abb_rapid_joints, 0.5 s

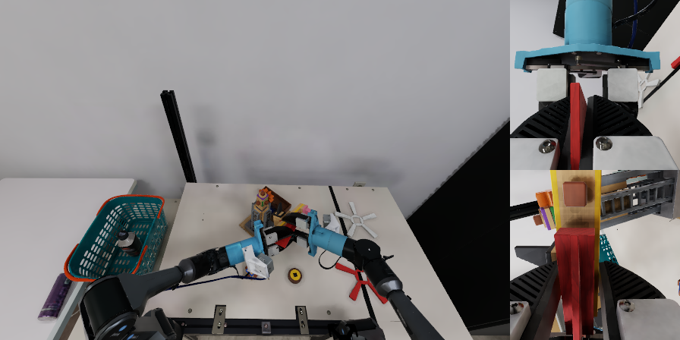R joints 4 60 -36 82 44 4, 276 -87 231, 57 75 -34, -37 -14 -92, 31. L joints -47 82 -36 35 -47 41, 223 -88 253, 33 -94 2, -37 -15 -92, 6. Camera -87 36 853, 70 -2 -71, 1 -100 3
T_ROB_R: MoveAbsJ [4.3,60.0,-35.8,81.5,44.1,3.8], vmax, fine, tool0;
T_ROB_R: g_MoveTo 31.3;
T_ROB_L: MoveAbsJ [-46.7,81.8,-36.2,35.3,-47.0,40.7], vmax, fine, tool0;
T_ROB_L: g_MoveTo 5.8;

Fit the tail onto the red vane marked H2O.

T_ROB_R: MoveAbsJ [3.6,59.4,-35.9,82.3,44.7,3.0], vmax, fine, tool0;
T_ROB_R: g_MoveTo 0.0;
T_ROB_L: MoveAbsJ [-44.2,82.3,-35.3,33.7,-43.3,40.8], vmax, fine, tool0;
T_ROB_L: g_MoveTo 0.0;
